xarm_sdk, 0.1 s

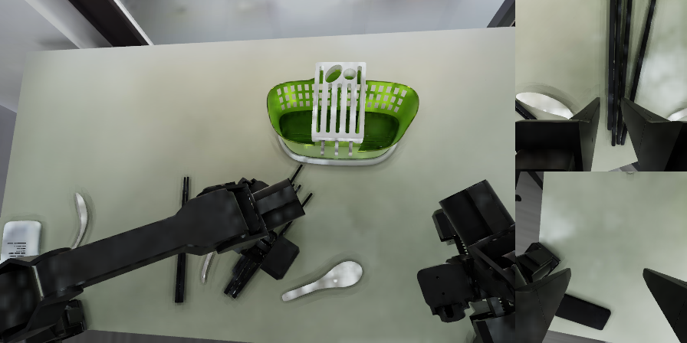R 130 -316 108, -1 -1 -100, 95 30 -1, 86. L 171 23 43, -2 2 -100, -53 -85 -1, 25. Camera 128 -113 775, 22 17 -96, 5 -99 -16
right.set_servo_cartesian([129.5, -315.8, 107.6, -179.2, 0.3, 107.4])
right.set_gripper_position(850)
left.set_servo_cartesian([171.4, 22.6, 43.2, -179.4, 1.5, -31.7])
left.set_gripper_position(244)

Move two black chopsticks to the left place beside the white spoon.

right.set_servo_cartesian([129.4, -315.7, 107.4, -179.1, 0.3, 107.5])
left.set_servo_cartesian([172.9, 23.6, 38.5, -179.4, 1.4, -31.2])
left.set_gripper_position(247)
